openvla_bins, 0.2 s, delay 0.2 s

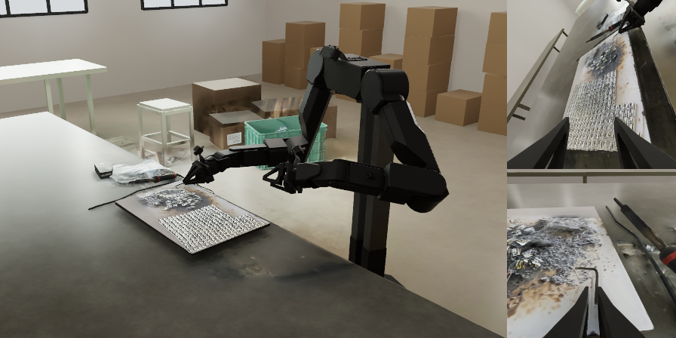R -254 47 2085, -78 48 -40, -58 -28 77, 9. L 52 36 1717, -86 11 50, 50 40 77, 46. Camera 803, 0 -94 -34

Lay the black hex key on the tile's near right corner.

128 128 128 128 128 128 60 128 128 128 128 128 128 117
